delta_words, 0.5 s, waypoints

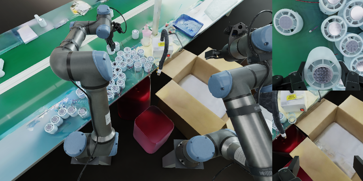R 381 591 497, 0 87 49, 100 2 -4, 87. L -191 889 848, 0 100 1, 53 1 -85, 57. Camera 1019, 0 88 48, 100 0 0

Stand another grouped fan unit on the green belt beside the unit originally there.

L left 48 down 11 away 40 ccw 6 close 40
